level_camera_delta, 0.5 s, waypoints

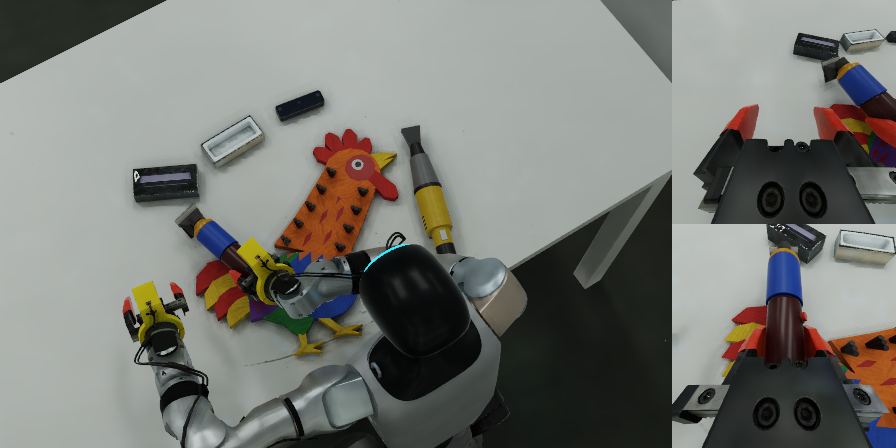R -154 1622 617, -57 62 54, 69 -1 73, 39. L -296 1583 551, -30 55 78, 93 -2 37, 66. Camera 1672, 0 92 39, 100 0 0

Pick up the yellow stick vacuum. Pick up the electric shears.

R493510486502495501461 L498498500501499501501
